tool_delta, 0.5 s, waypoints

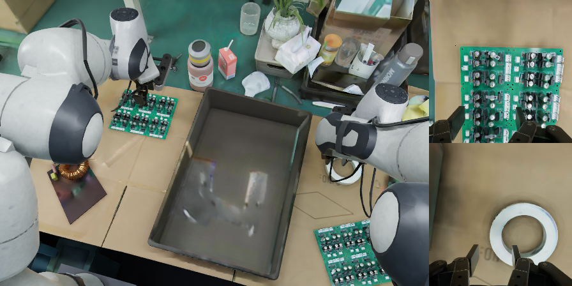R 379 908 406, 1 100 -1, 100 -1 -6, 46. L -232 905 651, -2 100 -1, -20 -2 -98, 68. Camera 974, 0 89 46, 100 0 0

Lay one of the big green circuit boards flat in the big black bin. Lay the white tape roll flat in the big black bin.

R506497499501501500500 L502491507502502501501
